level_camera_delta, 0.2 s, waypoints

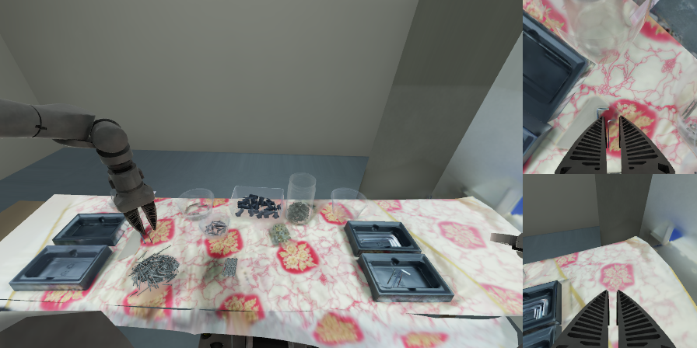R 594 420 351, 28 65 71, 93 0 -36, 12. L -380 538 495, 1 100 0, 77 -1 64, 24. Base. Camera 557, 0 54 84, 100 0 0

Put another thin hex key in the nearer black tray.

R500500500500500500501 L500502501500500500499
